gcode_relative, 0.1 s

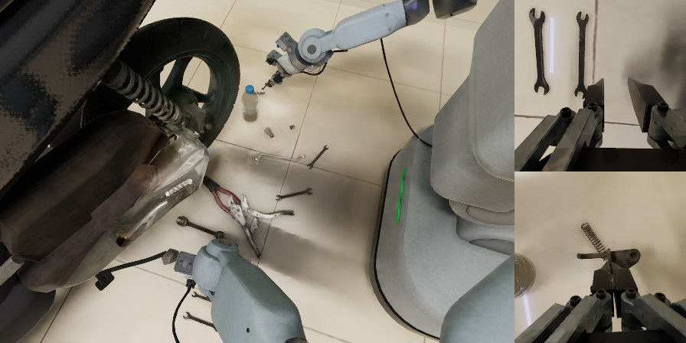R 514 -399 65, 48 -13 -87, -27 -96 0, 3. L 435 342 73, 12 2 -99, 8 -100 -1, 23. Camera 297 408 956, 14 -43 -89, -95 -31 0

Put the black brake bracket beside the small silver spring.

T1 G91 G1 X16.3 Y-9.4 Z-8.0 A-0.2 B0.1 C-4.2 S0.0
T2 G91 G1 X-9.3 Y-23.6 Z0.8 A0.1 B-0.6 C1.9 S24.0
